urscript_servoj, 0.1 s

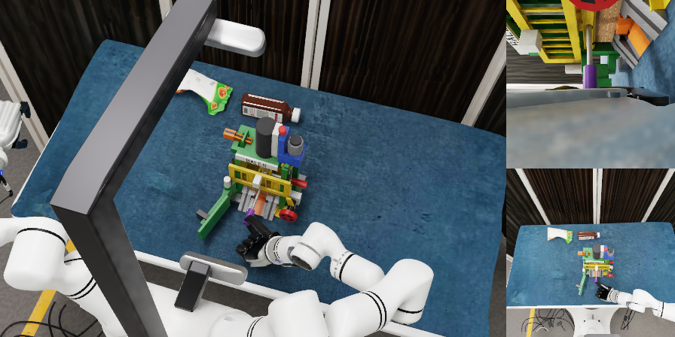R joints 38 -97 40 -103 49 44 16, 343 -16 71, 73 69 0, 0 0 -100, 15, tips -13 82 137, -25 115 136, -27 81 80, -45 84 77, -63 89 72. L joints 15 -48 -31 -119 73 68 33, 314 493 270, 45 -10 -89, 88 20 43, 48, tips 12 70 142, 25 134 141, 30 85 81, 49 88 78, 67 93 74. Camera -295 -242 1502, 47 16 -87, 31 -95 0
servoj([0.6594, -1.6924, 0.6973, -1.8026, 0.8541, 0.7701, 0.2800]) # right
rq_move(219) # right
set_thumb([-0.013, 0.082, 0.137]) # right
set_index([-0.025, 0.115, 0.136]) # right
set_middle([-0.027, 0.081, 0.080]) # right
set_ring([-0.045, 0.084, 0.077]) # right
set_little([-0.063, 0.089, 0.072]) # right
servoj([0.2689, -0.8403, -0.5330, -2.0737, 1.2750, 1.1900, 0.5783]) # left
rq_move(136) # left
set_thumb([0.012, 0.070, 0.142]) # left
set_index([0.025, 0.134, 0.141]) # left
set_middle([0.030, 0.085, 0.081]) # left
set_ring([0.049, 0.088, 0.078]) # left
set_little([0.067, 0.093, 0.074]) # left

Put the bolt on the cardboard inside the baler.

servoj([0.6774, -1.6870, 0.7015, -1.7730, 0.8860, 0.7541, 0.2581]) # right
rq_move(255) # right
set_index([-0.025, 0.114, 0.135]) # right
rq_move(123) # left
set_thumb([0.012, 0.071, 0.142]) # left
